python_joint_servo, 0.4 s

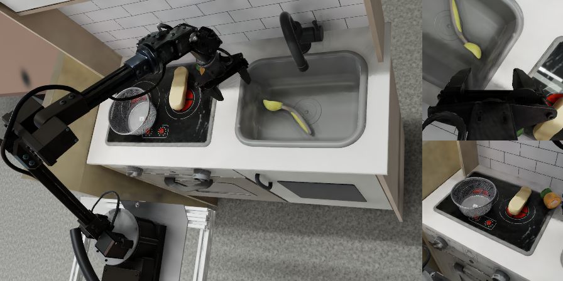R joints -29 22 8 -3 63 -59, 299 -181 61, -9 -5 -99, -51 86 1, 54. Camera -17 -503 700, 27 46 -84, 11 -89 -45
arm.servo_j([-0.510, 0.391, 0.138, -0.050, 1.096, -1.031])
arm.gripper.move(0.054)

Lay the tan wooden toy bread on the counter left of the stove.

arm.servo_j([-0.393, 0.330, 0.221, 0.043, 1.094, -0.759])
